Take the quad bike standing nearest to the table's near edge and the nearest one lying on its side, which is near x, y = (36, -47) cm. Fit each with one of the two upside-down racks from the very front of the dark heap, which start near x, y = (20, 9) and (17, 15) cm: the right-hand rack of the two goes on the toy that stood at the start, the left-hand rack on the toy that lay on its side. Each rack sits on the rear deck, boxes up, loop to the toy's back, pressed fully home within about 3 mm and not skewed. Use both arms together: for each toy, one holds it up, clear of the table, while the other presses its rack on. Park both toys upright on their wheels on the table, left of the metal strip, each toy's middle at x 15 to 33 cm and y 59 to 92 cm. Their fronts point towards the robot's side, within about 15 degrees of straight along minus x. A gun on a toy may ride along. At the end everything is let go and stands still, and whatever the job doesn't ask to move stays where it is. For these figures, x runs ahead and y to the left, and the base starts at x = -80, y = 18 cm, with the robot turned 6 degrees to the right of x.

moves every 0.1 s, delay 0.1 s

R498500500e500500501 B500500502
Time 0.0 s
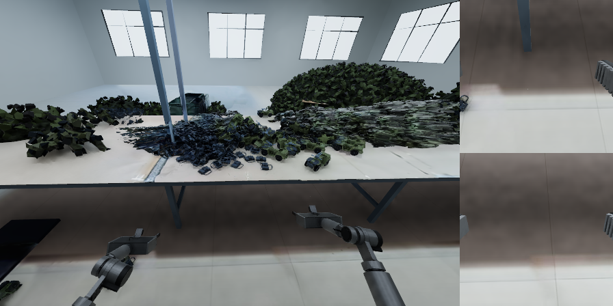C532 R598675385499565576600499502092e604637256 L401695365498569572600501501092e399640238 E500532

R492496502500500503500e499500503 L500498502
R485495503499501506500e498499506 L500498502
R478493504499502509500e497499508
R471492504498502511500e495498510
R465491503497502513500e494497513
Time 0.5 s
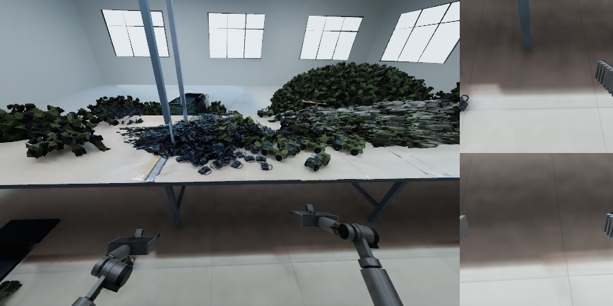C532 R592674385495567574600508500092e603637259 L401696365498569572600501501092e399640238 E500532

R460489503496502515500e494497515
R455487502494503516500e493496517
R451485500493503517500e491495519
R447483497492503518500e491494519
R445481495491503518500e491493520
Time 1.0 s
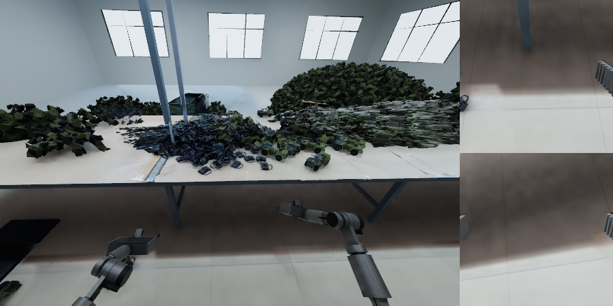C532 R570670385479571567593536491092e599635267 L401696365498569572600501501092e399640238 E500532

R444479492489503518500e490491522
R444478488487504517500e489490523
R445477485486504516500e489489523
R446476481486503514500e489488523
R448475477485503512500e488487523
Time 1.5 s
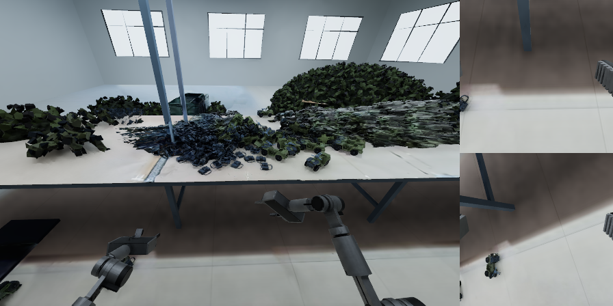C532 R541660379460576551576559472092e594630278 L401696365498569572600501501092e399640238 E500532

R451474474484504511500e488485523
R456475471483504509500e488484523
R461476469482504506500e488483523
R465477467482505504500e488481522
R471478466483505502500e488482520
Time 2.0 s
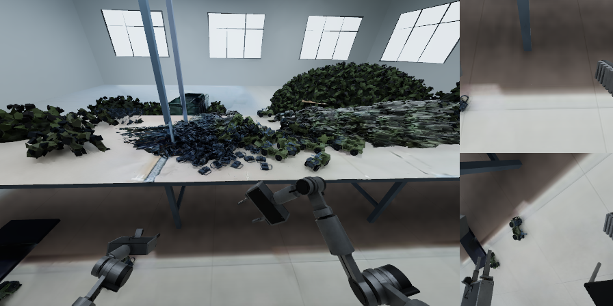C532 R518649363451582529562556446092e587622290 L401696365498569572600501501092e399640238 E500532

R477480466484505499500e489481519
R482481466485505497500e489481518
R487482467486506496500e489481516
R492483469487507494500e490481515
R496485471489507493500e491481514
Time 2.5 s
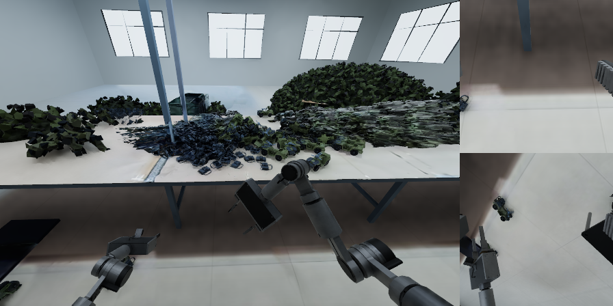C532 R509640346457590509556534425092e581612299 L401696365498569572600501501092e399640238 E500532

R499486473490507492500e491482513
R503487475491507491500e491482511
R505488478493506491500e492483510
R506489481494506492500e494485509
R507490483495506492500e494487507
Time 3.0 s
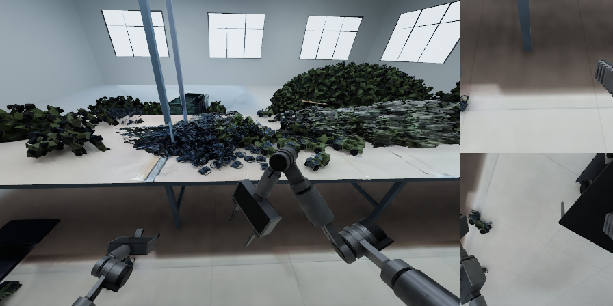C532 R510634332472596497548511413092e577603305 L401696365498569572600501501092e399640238 E500532

R507491486497506493500e495488506
R506492489498505494500e496490505
R505494492498503495500e496491504
R504496494499502496500e497494503
R502497497e498496502
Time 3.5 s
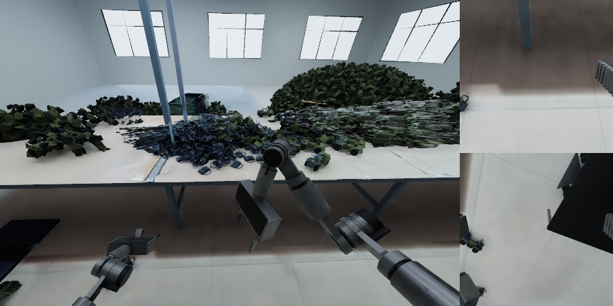C532 R514631326483598493540501409092e575598308 L401696365498569572600501501092e399640238 E500532

R500498499e499498501
hold
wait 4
Re508492503
Re516483504
R501498500e517478503
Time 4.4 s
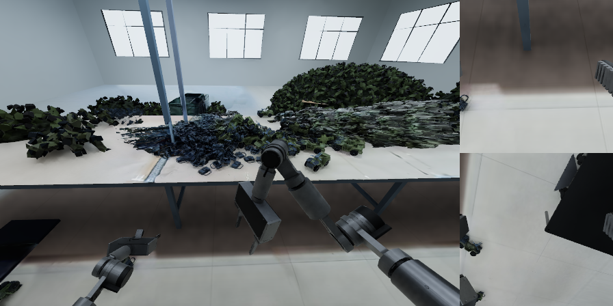C532 R514631325484598493540500408092e576596309 L401697365499569572600502500092e399639238 E500532

Re517477502
Re517477503
R501505499e517479502 L500504499
R501507499e517480502 L500506499
R501508498e516480502 L501508499
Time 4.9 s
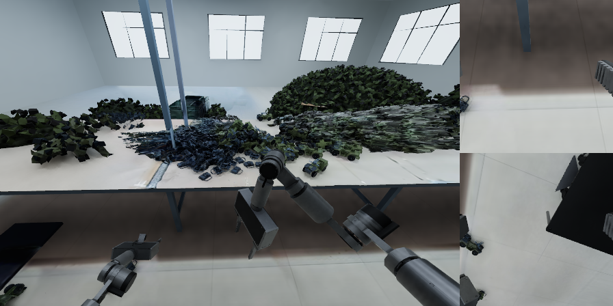C533 R508643324484598493541500409092e577599308 L395708363498569572600502501092e396642237 E500532

R501509499e515480501 L501508499
R501508499e513481501 L501507499
R501508499e512481501 L501507499
R501509499e511482500 L501509499
R501508499e509483500 L502508499
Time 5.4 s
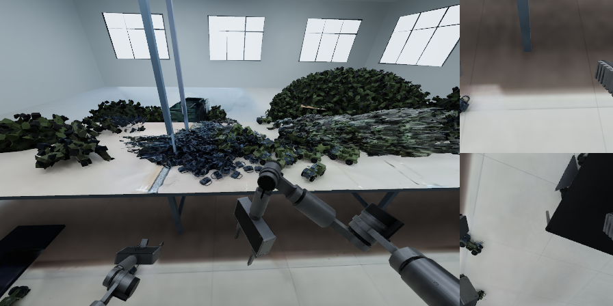C533 R519652323484598493541500409092e593599308 L406717362498569572600502501092e410641238 E500532

R500507499e508483501 L502507499
R500508500e507484500 L502507499
R501508500e507485500 L502507499
R501507499e506486500 L502507499
R500506500e505486500 L502507499
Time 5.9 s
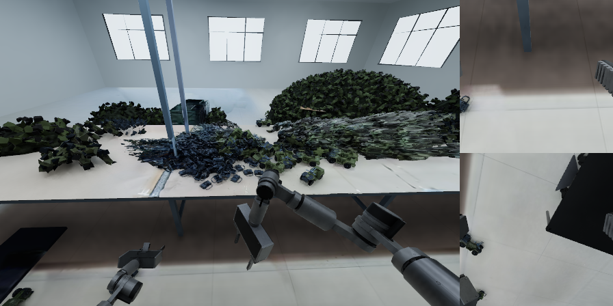C532 R516659327484598493541500409092e593598312 L403724367498569572600502500092e410639247 E500532

R500506500e504486500 L502506499
R501506500e504487500 L502505499
R501505500e503488500 L502505499
R500505500e502489500 L503505499
R500506500e502490500 L502506499e510487513
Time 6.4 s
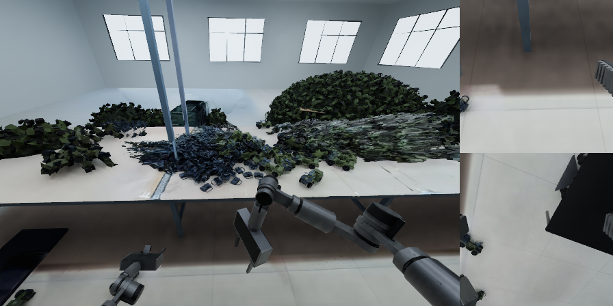C532 R516665325484598493541500409092e594599310 L403731364498569572600502501092e413639248 E500532

R500503500e501492500 L503502500
R500504500 L502505499
R500504500 L501505499e503495507
R500503500 L501504499
hold
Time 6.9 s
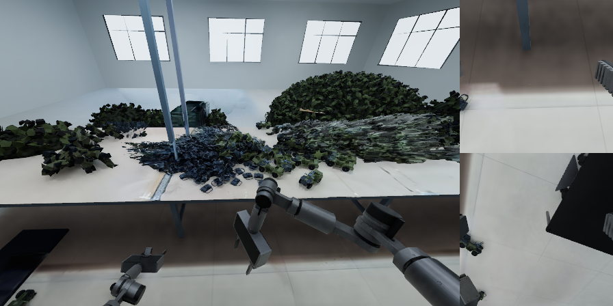C532 R514674323484598493541500409092e593605308 L401739363498570572600502501092e413644249 E500532

hold
hold
hold
hold
L504495504e501499501
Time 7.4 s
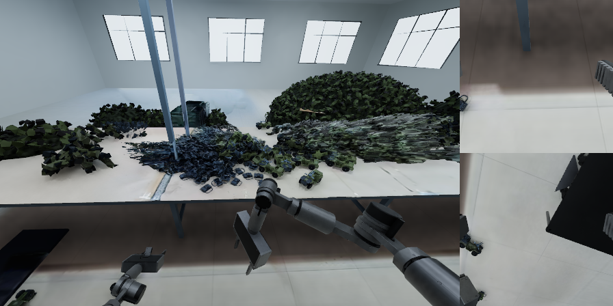C532 R514674323484598493541500409092e593605308 L402740363498569572600502501092e414644250 E500532

L516483516501501498500e505498504
L534467531503503496500e510497510
L556451543504504492500e515495514
L576435547504508490500e519493518
L595419546505513487500e522492519
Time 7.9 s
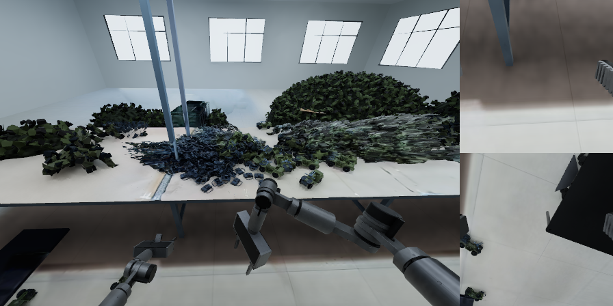C532 R514674323484598493541500409092e593605308 L419724377507567574600494495092e419642254 E500532

L611405537506517485500e523490520
L619392524508522484500e524489519
L617386508509525485500e523488518
L607387492511526487500e520488517
L589398481512524489500e517489513
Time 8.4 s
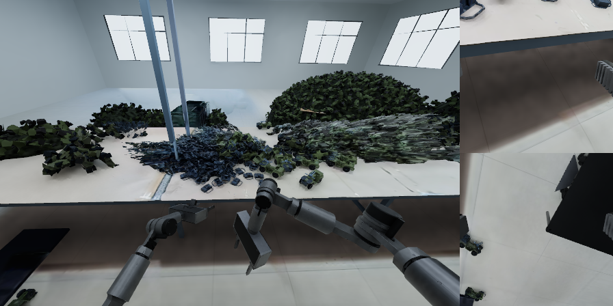C532 R514674323484598493541500409092e593605308 L477671390551549571586473457092e430638264 E500532

L566419478510519492500e513491510
L538451484506512495500e508494507
L514481494502505498500e503497503
L502497499
hold
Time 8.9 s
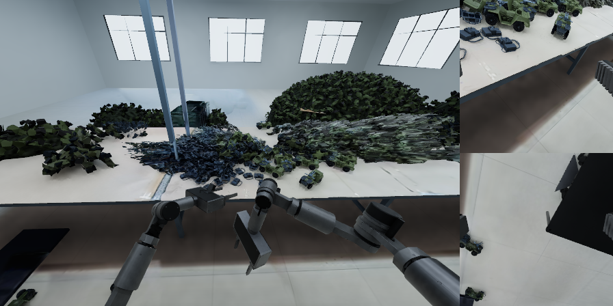C532 R514674323484598493541500409092e593605308 L502642382572534561570471434092e435634268 E500532

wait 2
L502491501501502500500e500498504
L508471502505506500500e499492515
L516442502510512500500e498485529
L522415498516519501500e497476542
L524394487522524502500e496466550
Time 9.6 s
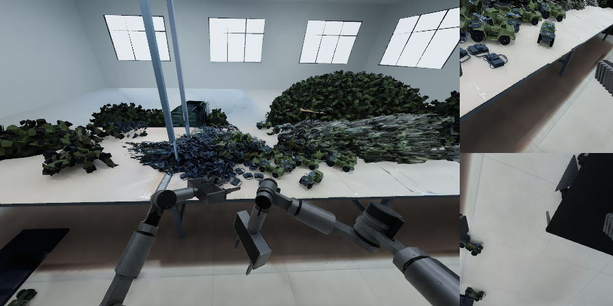C532 R514674323484598493541500409092e593605308 L507626382579529554560479423092e435629276 E500532

L524381471526528502500e495458552
L520378453531531504500e494450552
L514383437535532505500e494445548
L506397427536531506500e495443541
L498416425534528507500e495444533
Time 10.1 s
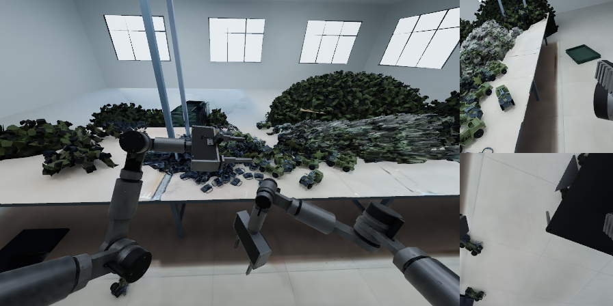C532 R514674323484598493541500409092e593605308 L517567359597516516510531405092e432607301 E500532

L493437431530524506500e496450524
L491458446524518505500e497461516
L494477468515511503500e498476509
L497491488506504501500e499490503
L499497497
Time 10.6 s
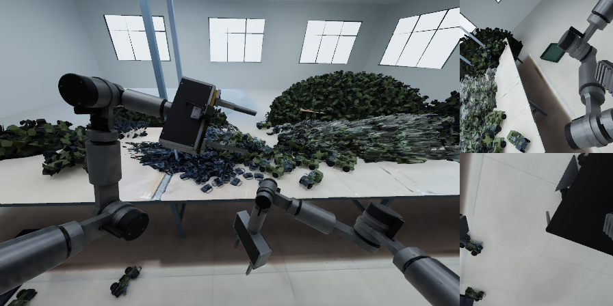C532 R514674323484598493541500409092e593605308 L514542333597523491478566429092e430587311 E500532

hold
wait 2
B505500501
B510500502
B515499502
B518499502
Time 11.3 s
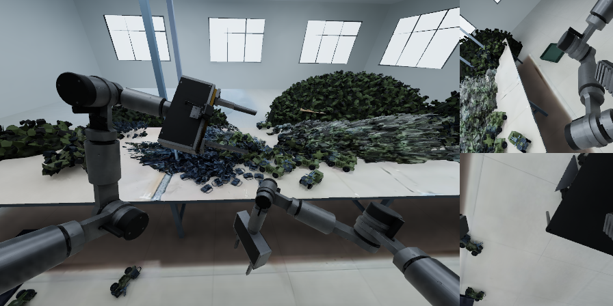C532 R514674324484598493541500409092e593605309 L514542333597523491477567429092e430587312 E500532

B519499502
B519499503
B519499503
B519499502
B519499503
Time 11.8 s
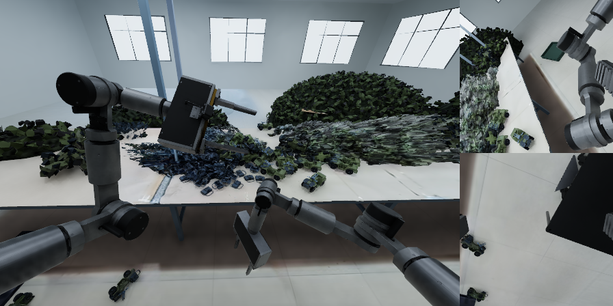C532 R513668325484598494538500408092e591598308 L513536334597523489476567430092e429581315 E500532

B519499503
B519499503
B518499503
B518499503
B518499502
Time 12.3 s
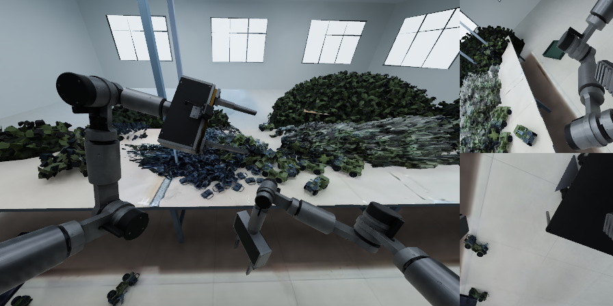C532 R514670323484598493540500408092e592601308 L513539332597523490477567429092e430584312 E500532

B519499503
B519499503
B519499503
B519499503
B518499503
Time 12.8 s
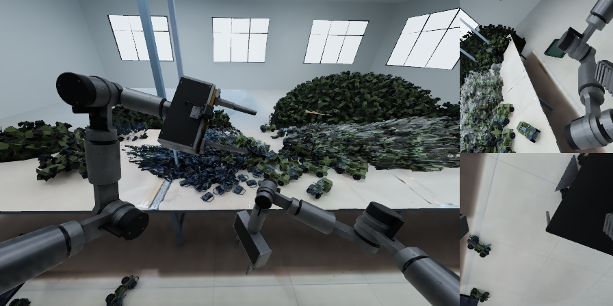C532 R514668324484598493540500409092e592599309 L514537333597523491477567429092e430582312 E500532

B518499502
B518499502
B519499503
B519499503
B519499503
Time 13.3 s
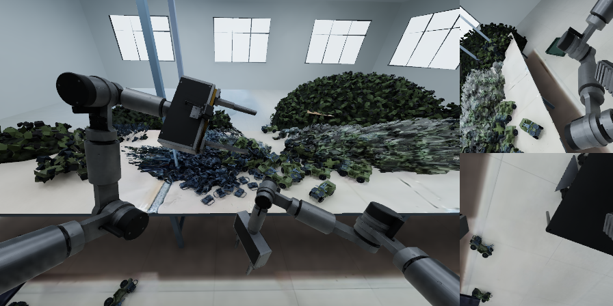C532 R510672329484598493540500408092e589603313 L510540337597523490477567429092e426585317 E500532

B519499503
B519499503
B519499503
B519499503
B518499503
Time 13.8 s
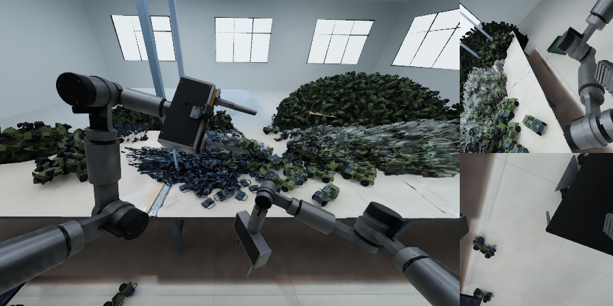C532 R516669324484598493541500409092e594600310 L515537333597523492478567429092e432582312 E500532

B518500502
B518500503
B519500503
B519500503
B519500503
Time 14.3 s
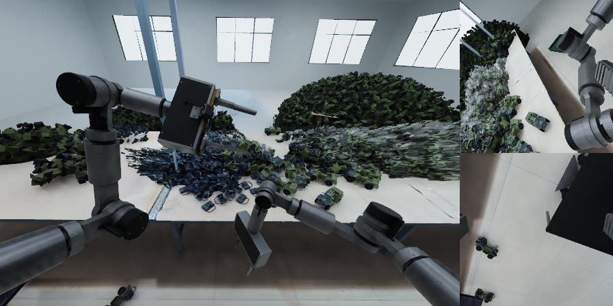C532 R513670324484598493539500408092e591601307 L512538332597523489476567429092e429583312 E500532

B519500503
B519500503
B519500502
B518500503
B518500503
